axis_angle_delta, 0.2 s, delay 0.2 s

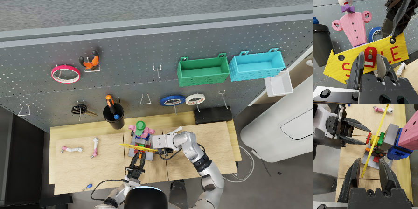R 266 5 235, -14 70 -70, 98 18 -2, 31. L 242 63 209, 88 -29 36, -11 -89 -44, 24. Camera 75 -10 1257, 36 2 -93, 8 -100 1

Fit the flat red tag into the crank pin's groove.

right position: 0.0 0.0 0.0; rotation: -0.18 0.54 0.82 0.1; gripper: 3.0
left position: 0.2 0.0 0.0; rotation: 0.66 -0.06 0.75 0.8; gripper: 1.8
